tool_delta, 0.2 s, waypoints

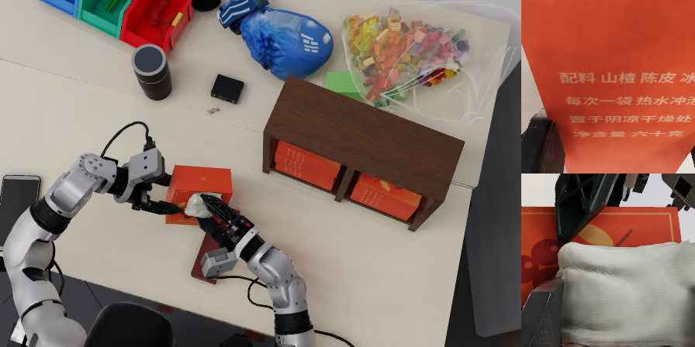R -97 1218 307, -77 -4 64, 26 -93 25, 56. L -147 1245 334, 82 56 -9, 9 -28 -95, 49. Camera 1392, 0 96 29, 100 0 0

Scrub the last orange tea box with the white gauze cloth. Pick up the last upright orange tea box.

R498466499501499499460 L501503500499500500458
